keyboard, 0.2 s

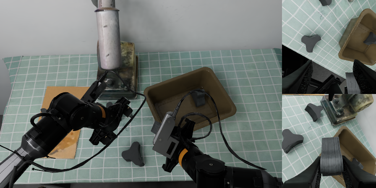R 58 619 182, -30 74 61, 44 -46 77, 32. L -75 611 211, 32 93 17, 62 -34 71, 68. Camera 853, -2 89 45, 100 3 0

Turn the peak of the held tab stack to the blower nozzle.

R> x4 L> d24 r13 s8 k1 q3 l3 x1
